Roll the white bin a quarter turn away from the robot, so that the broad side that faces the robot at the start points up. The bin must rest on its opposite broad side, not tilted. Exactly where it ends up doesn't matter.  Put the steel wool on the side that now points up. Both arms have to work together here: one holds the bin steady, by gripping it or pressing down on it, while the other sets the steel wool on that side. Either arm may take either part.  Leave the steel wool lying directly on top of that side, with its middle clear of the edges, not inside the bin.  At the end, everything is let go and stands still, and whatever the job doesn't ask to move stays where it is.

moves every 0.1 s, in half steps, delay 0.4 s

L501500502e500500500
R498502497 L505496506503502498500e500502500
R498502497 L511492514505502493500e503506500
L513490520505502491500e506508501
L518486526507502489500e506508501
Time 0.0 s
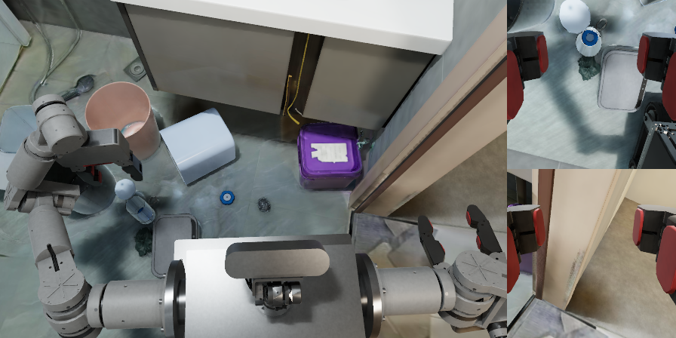C570 R634762308495535594595473515106e685687241 L398788346499600501600501509106e364726312

L522482531510502487500e506510501
L524480534510502484500e507516499
L525478539512502483500e510518500
L525474541515500480500e512522499
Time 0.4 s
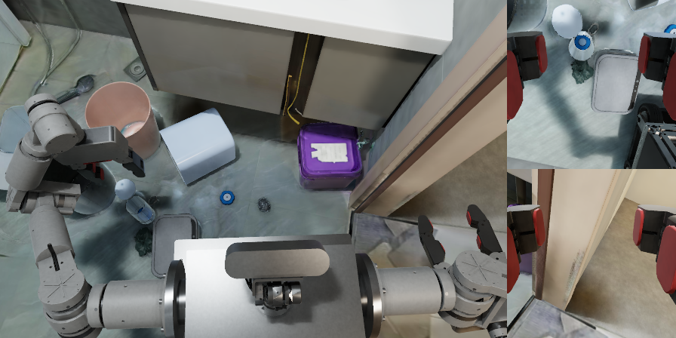C570 R634762308495535594595473515106e685687241 L400787349505600504600495509106e364728312

L525470544515500478500e513524497
L523468545516500475500e513526497
L519468546517500476500e516528498
L513468546519498475500e519530498
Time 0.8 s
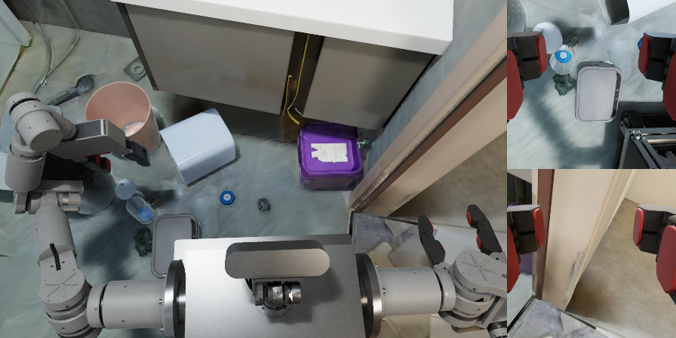C570 R634762308495535594595473515106e685687241 L405783356517598512598482507106e366731311

L510468545519496472500e522532495
L506470543519496472500e523534494
L499472541519494472500e525534496
L493476536519492472500e528534493
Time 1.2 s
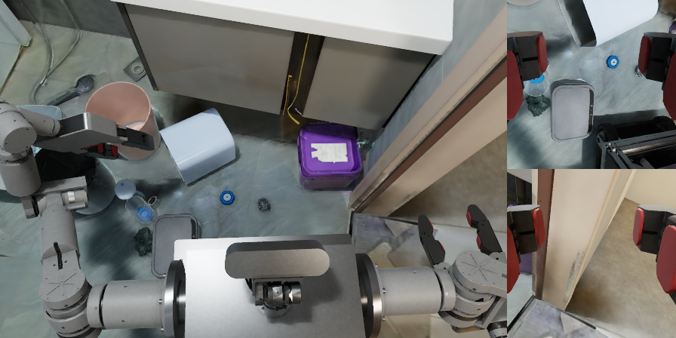C570 R634762308495535594595473515106e685687241 L409776366535591524593463504106e369737311

L489482534519490472500e529536492
L484488531519488472500e534536491
L480494526518486471500e537536491
L476502521518486471500e538534490
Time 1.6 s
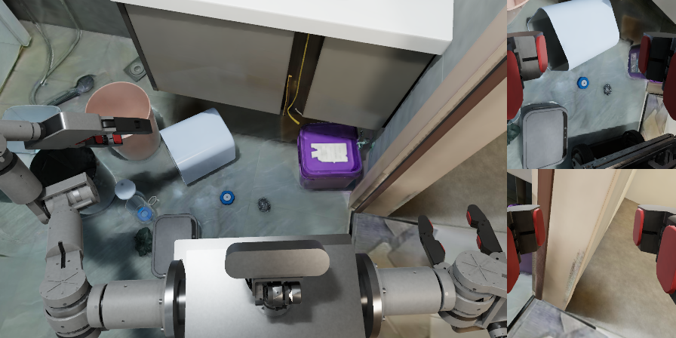C570 R634762308495535594595473515106e685687241 L410770375552577537583444502106e374744309

L474510515516484472500e541534491
L475520510515482473500e543532489
L475528504512480473500e545532490
L479536499510480474500e545528490
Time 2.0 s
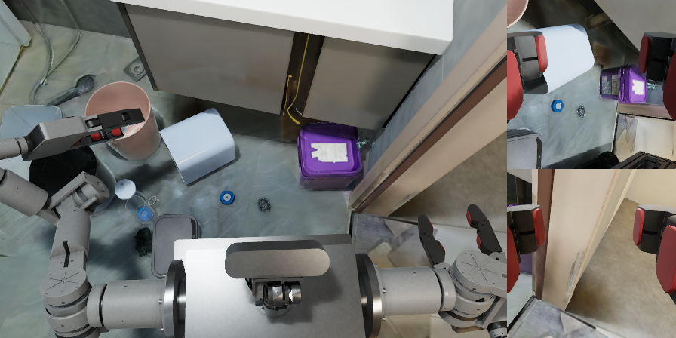C570 R634762308495535594595473515106e685687241 L406768381562559552569427500106e382752308

L482542494511478476500e548526490
L486548488509478475500e548526490
L490554485507478477500e544522488
L495556481505478478500e545520490
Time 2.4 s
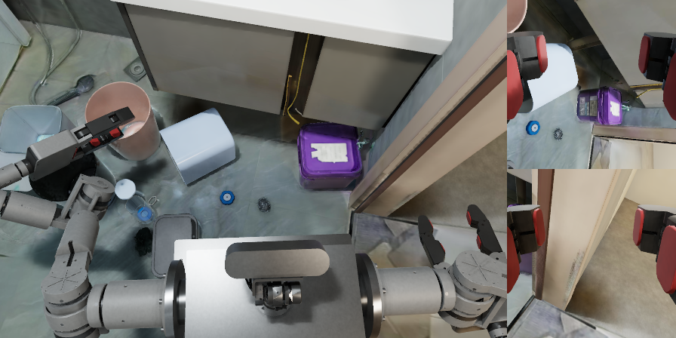C570 R634762308495535594595473515106e685687241 L401774383564539566552415500106e391759305

L503560478504478479500e545516490
L509560475504478479500e547514491
L513560472502478480500e544512491
L519558469499478483500e543508494
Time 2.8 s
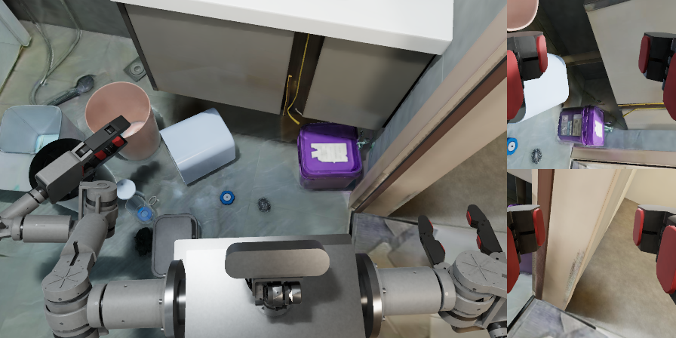C570 R634762308495535594595473515106e685687241 L398785380558524578535407502106e400764303

L522554470499478483500e542506495
L525550470499480483500e538506493
L529548472498480484500e536504494
L532544472497482487500e535502496
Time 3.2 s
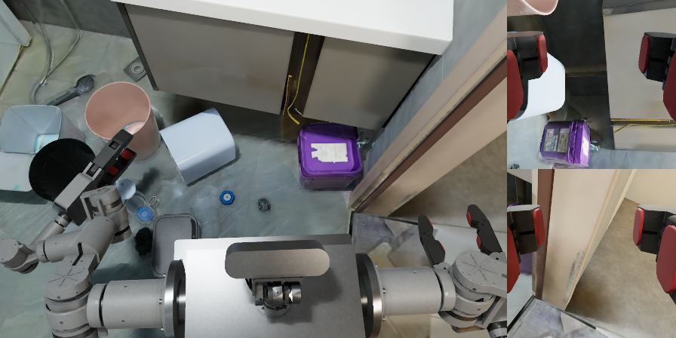C570 R634762308495535594595473515106e685687241 L400798374547514587520402504106e410767301

L532540472496484488500e530502496
L530534476497486490500e526500497
L529528479497486490500e523500497
L528526480497488492500e522498498
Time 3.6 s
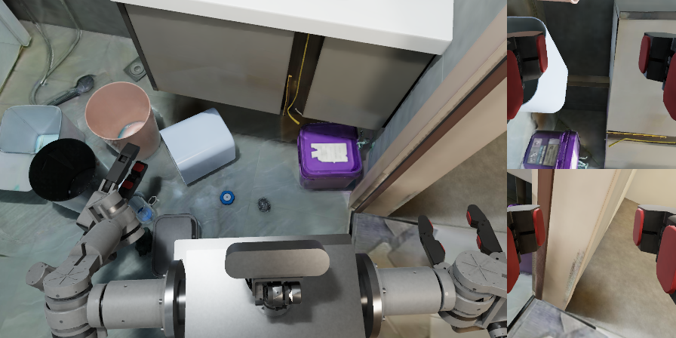C570 R634762308495535594595473515106e685687241 L406809368535510593507401508106e418769299

L525522483498490494500e519500498
L520516487498492494500e514500499
L515512490496494495500e511498501
L511508491498494497500e508498501
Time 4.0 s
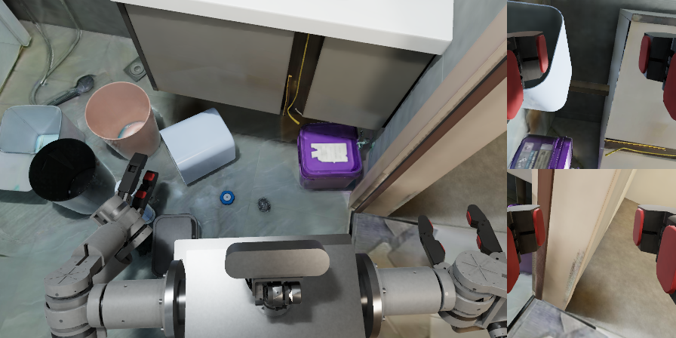C570 R634762308495535594595473515106e685687241 L412816363525509596498401510106e423769298

L506504495e506500501
Le503500500
hold
hold
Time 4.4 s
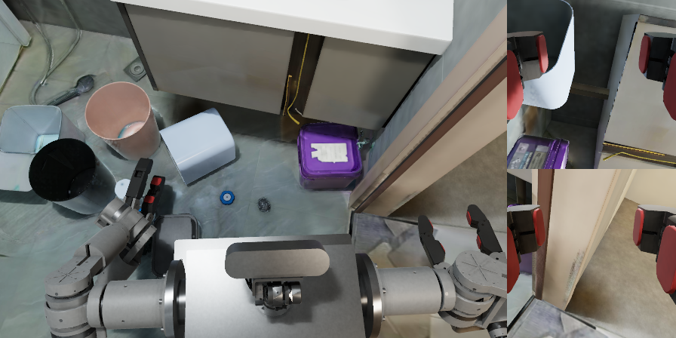C570 R634762308495535594595473515106e685687241 L417819360520510597492401511106e426769298

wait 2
L500508503e496500501
L501530507499496498500e486504501
L506552513498494494500e473506501
L511564524499496496500e460508501
L520560538503498500500e450508501
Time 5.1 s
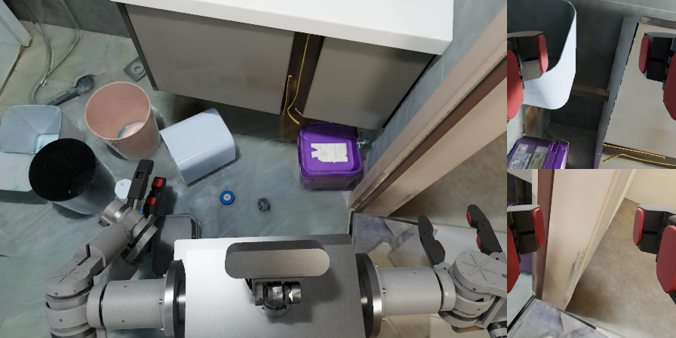C570 R634762308495535594595473515106e685687241 L418820360519510598492401512106e426769298

L528546552508502504500e447506501
L533524561511508507500e449506500
L524508560513508513500e456502502
L518498549514506514500e463502499
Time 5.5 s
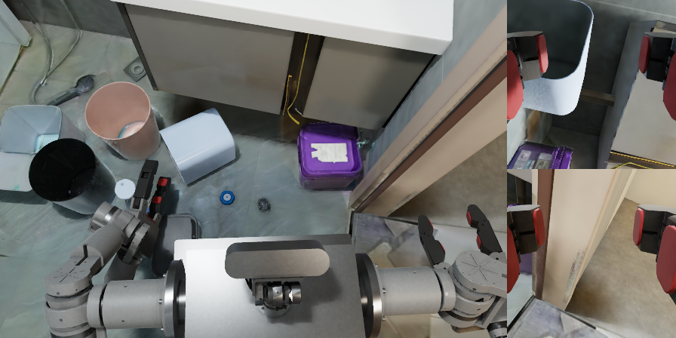C570 R634762308495535594595473515106e685687241 L420830364516510598490401511106e420770298

L512494531507504509500e477500500
L506498511e491498502
hold
hold
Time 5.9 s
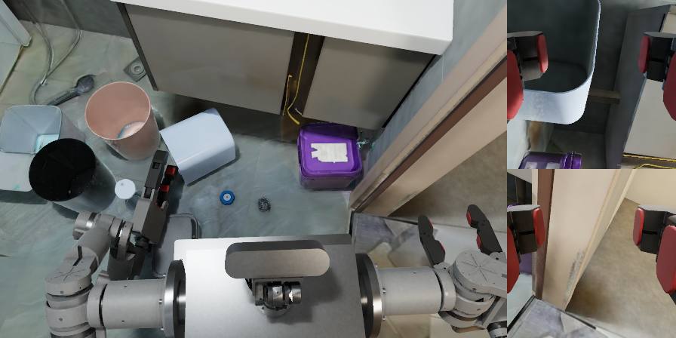C570 R634762308495535594595473515106e685687241 L425834377520502598497400502106e410771298

hold
hold
R501522504498504504500 L510502535501500502460
R503544508499508508500 L520502574503500500460
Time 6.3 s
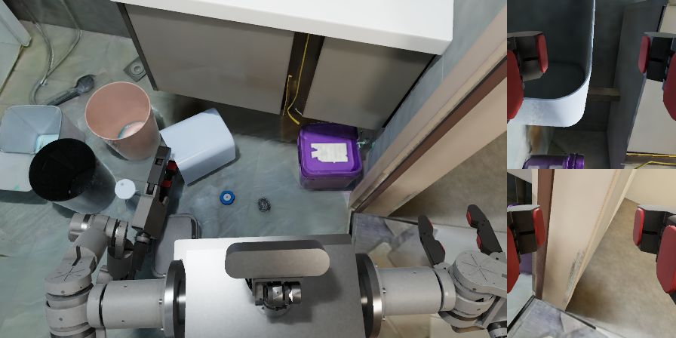C570 R634762308495535594595473515106e685687240 L427834379521500598500400501106e408771299

R503572513496510514500 L523500594500500500460
R502592519492512516500 L527498599500500500460
R501602520490514516500 L516500569500500500484
R499600521490514516500 L509500534500500497491
R496598521488514517500 L504498535498498497500
R493600521486512518500 L502492547496498495500
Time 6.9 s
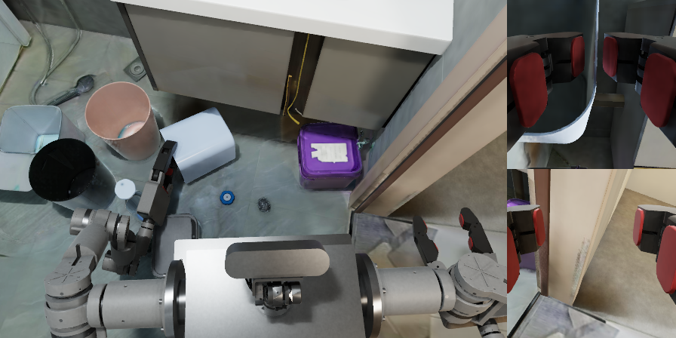C570 R634774309497538593597480511106e684690235 L429834395521500598502400500020e410768302

R489600519485512517500 L498482568484496490500
R488598517485512517500 L496474585472494484499
R483598514482512519500 L498480578469494481499
R479600512481512521500 L498490565471496480500
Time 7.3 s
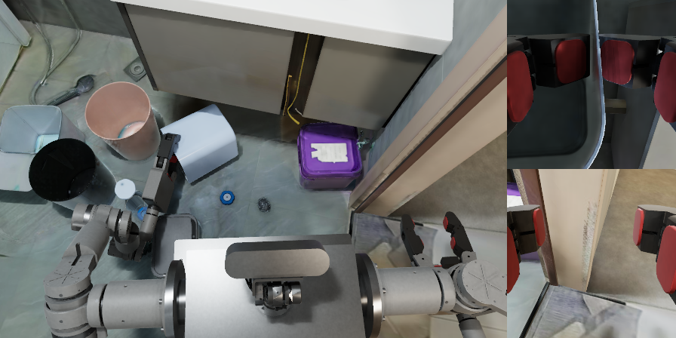C570 R634795314501545589600493502106e682698226 L432834405521501598501400500002e411763306

R472596510481512521500e477550465 L501498553471496480500
R467594506479514522500e474552464 L502504544468496479500
R461590503479514522500 L507508538468496479500
R454586500479512525500 L508508532471496480500
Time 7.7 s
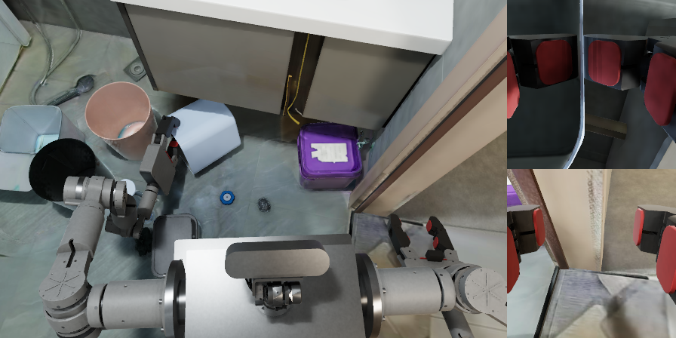C570 R631817317502556583600506493106e680708220 L431832420518518597490403520001e412744320

R447574501479512525500 L510514525470496478500
R443568499479514525500 L513520520470496478500
R437556504480514526500 L514524514471496480500
R435550508483514526500 L512528509469498481500
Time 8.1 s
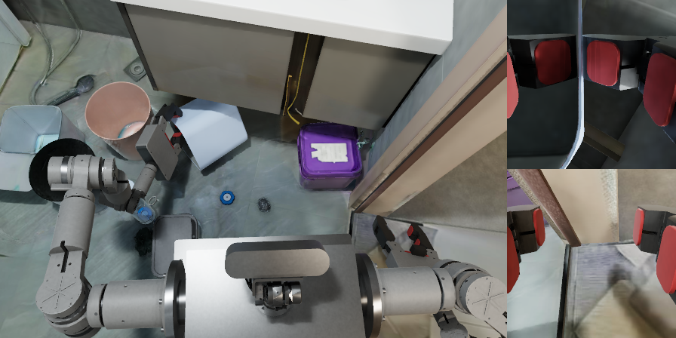C570 R623837317500569573596520482106e675720214 L432833429519537591476412541001e409724327

R436542515484516525500 L517532505470496478500e444488491
R438536521484516525500 L522538498470498478500
R441534529483520526500 L522542493468496479500
R446530538483522524500e443586509 L527546486469498481500
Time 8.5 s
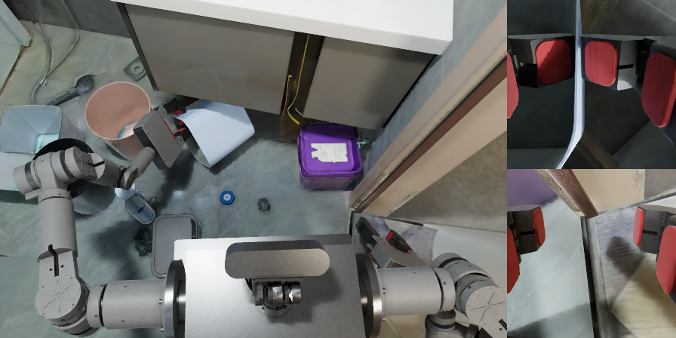C570 R610850318493578562589534468106e671733213 L435838433524554581462428558002e395714327

R449532545481522518500e426606526 L531550478469498481500e521518507
R453538550477524516500 L531556475468496479500e570514518
R445538541470516511500 L545562467463494476500e595522520
R431536532468508508500 L563572450459496474500e597540513
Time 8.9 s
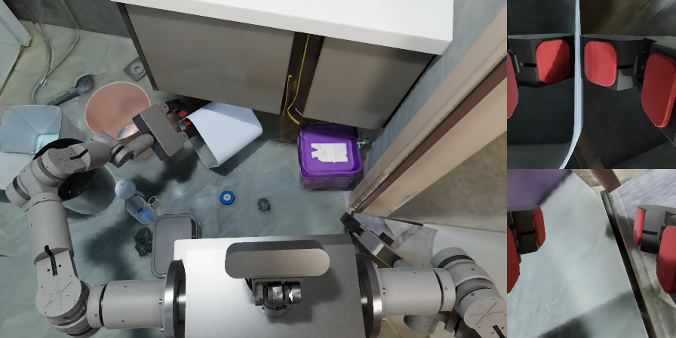C570 R597859322485583554576545453106e664750218 L440845433531566569450450571002e388714326

R436516520470496498500 L574580436459496474500e586556506
R435496511472484494500 L583584424461496477500e570570495
R450476504475478491500 L572560436476496483500
R461460505480476488500 L559542446486498488500
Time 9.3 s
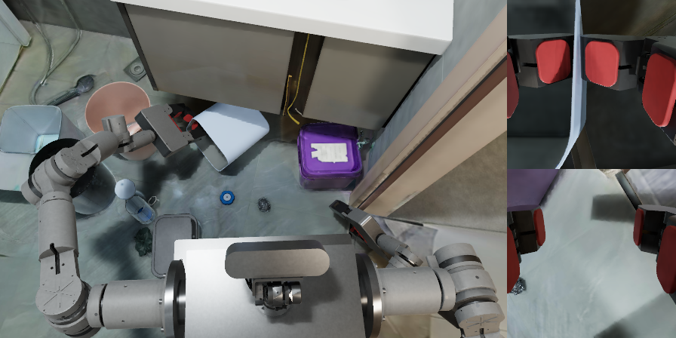C570 R587866332484590541564541435106e650772234 L446852431539571559442469575002e395718327

R479462506486480488500e436506596 L537524466491500495500
R493472501491484492500e452500558 L518510484
R494482502496492495500 L509502495
R497496500
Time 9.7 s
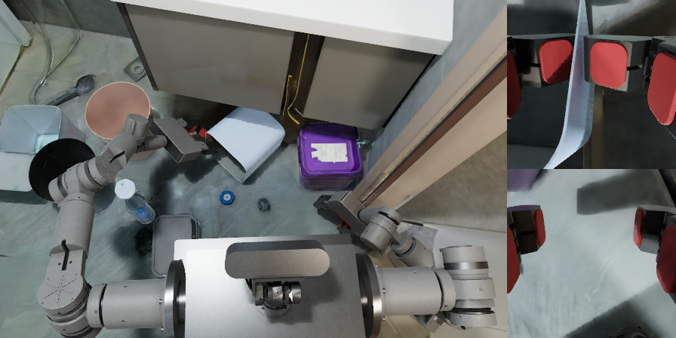C570 R575864334486597521573525436106e636784263 L462866417549575544436497577001e407728327

hold
hold
hold
R487500500501496502500e500500503
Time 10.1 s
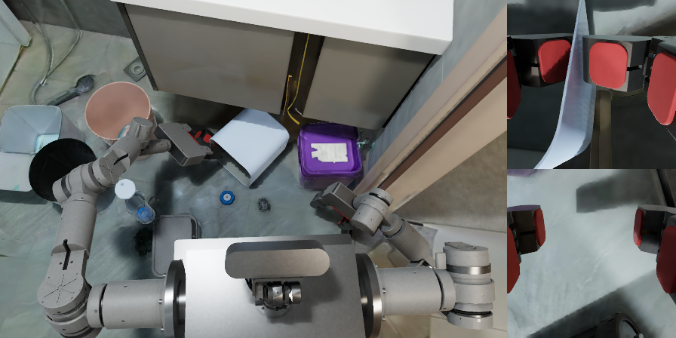C570 R573859335489598514580517442106e627784276 L465868414550576542436499577001e408730327

R450502498501484504500e491496517
R404504494499470506500e475492540
R365506487498456507500e463486560
R342508477498446507500e456478573
R338514463498440507500e448468579
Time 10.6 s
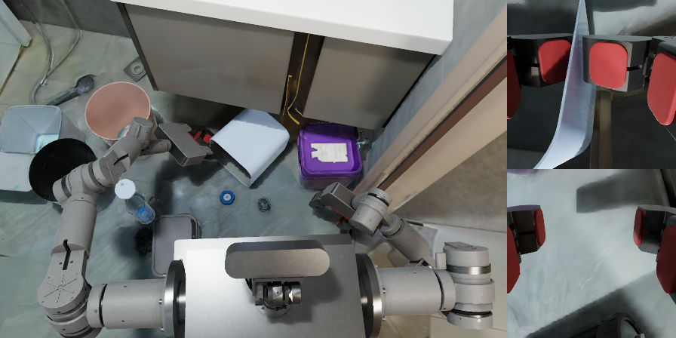C570 R570860334488598514581518444106e626784278 L465868414550576542436500577001e408730327

R349516454498438504500e443458583
R371522449497440500500e436448586
R398530455499444496500e431438583
R430536476501450492500e431428577
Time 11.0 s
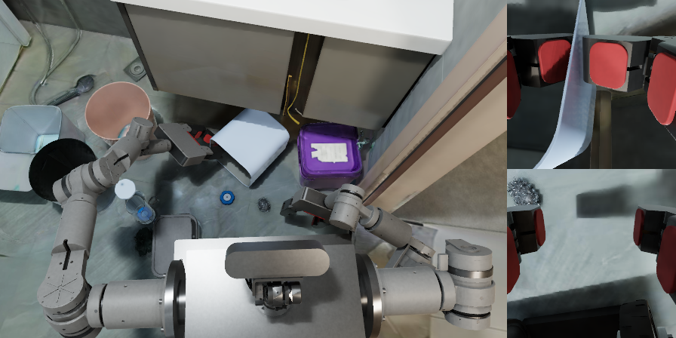C570 R542862330480598507594521474106e618780290 L465868414550576542436500577001e408730327

R460540504504458486500e429422569
R480534536507468487500e432420556
R500530564512476486500e441424544
R501516586514484489500e446428535
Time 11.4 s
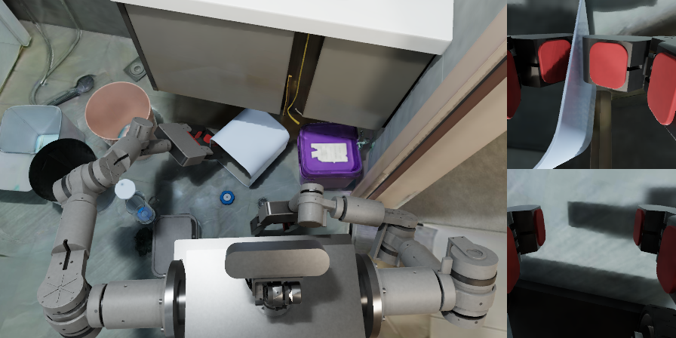C570 R517868321481598496597519516106e605769307 L465868414550576542436499577001e408730327

R509508595515490490500e453436524
R504498592513494494500e464448516
R502494577512496496500e472462510
R499494547509498498500e484476505
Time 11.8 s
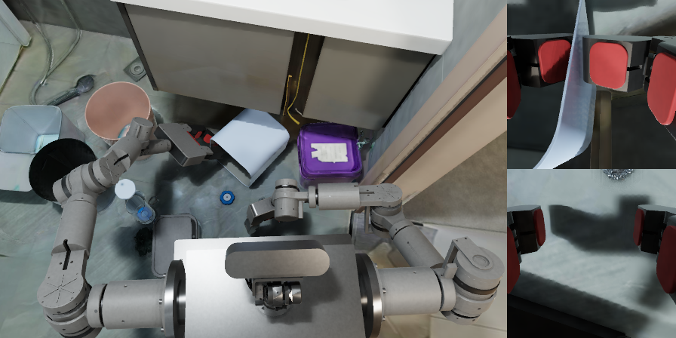C570 R515875331492600500592508538106e591753319 L465868414550576542436499577001e408730327

R498496517e495492504
hold
hold
hold
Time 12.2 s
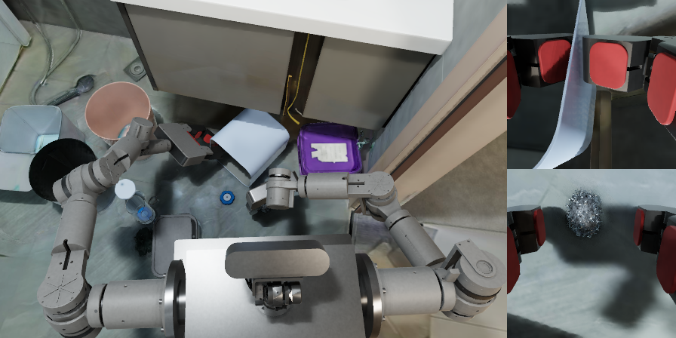C570 R516875349496599510591499542106e584743323 L465868414550576542436499577001e408730327

hold
R494510505 L499502498
R486520511 L500504500
R483528508504498502500 L500506500
R488534507e493538475 L500506500
R492530503e492536473 L500506500
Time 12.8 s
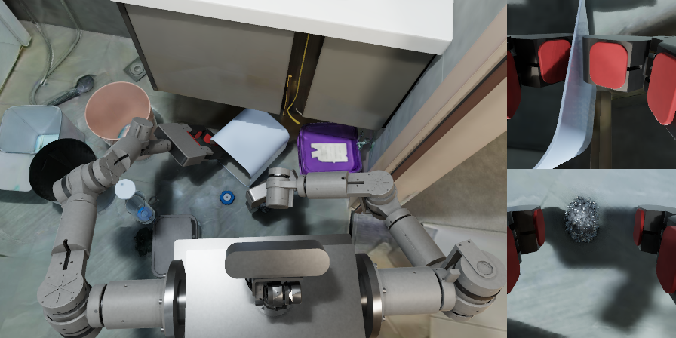C570 R516875351496599511590499543106e583742322 L465868414550576542436499577001e408730327

R497524500 L502506499
R499516498
R499510498 L499502498
R500506500
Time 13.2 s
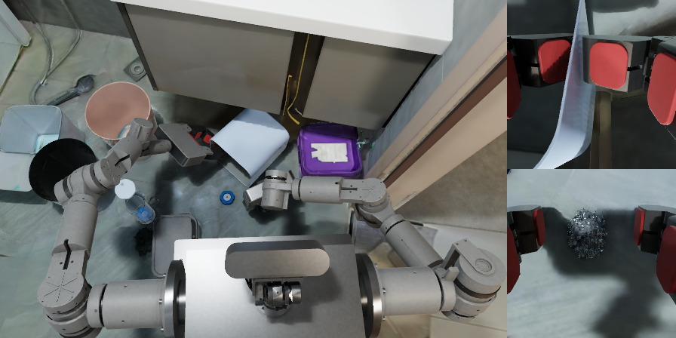C570 R513880353495599513590499543106e580746319 L465869414550576542436500577001e409731327

hold
hold
hold
hold
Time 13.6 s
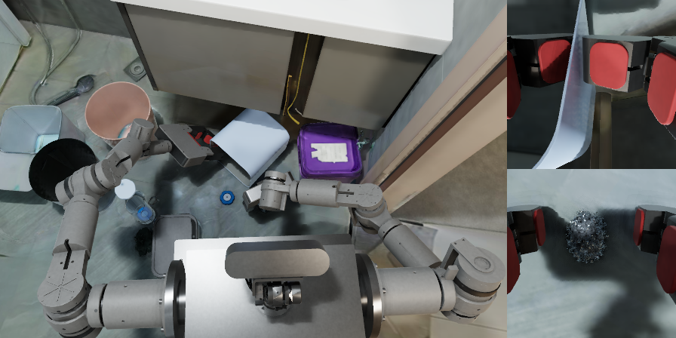C570 R513883354495599513590499543106e578748316 L466870414550576542436500577001e409732326

R500500497
R501502494
R505502496
R503502495
R502502496
R502504499
R500504500e505514493
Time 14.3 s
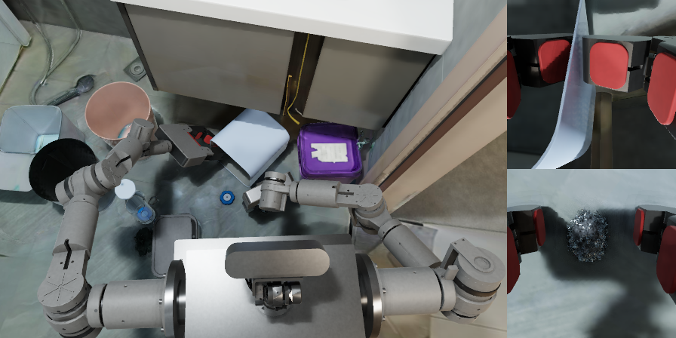C570 R512884353495599513590499544106e578748316 L466870414550576542436499577001e409732326

R500506500e504514492
R500506500
R499504498
R499506498
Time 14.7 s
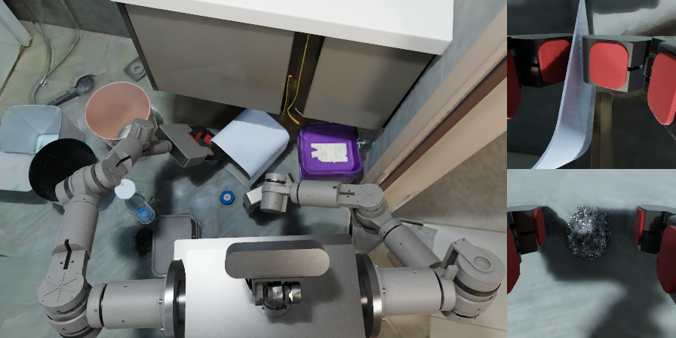C570 R513884352495599513590499544106e579749316 L466870414550576542436499577001e409732326

R499506498
R499506498
R500500500
R500500500
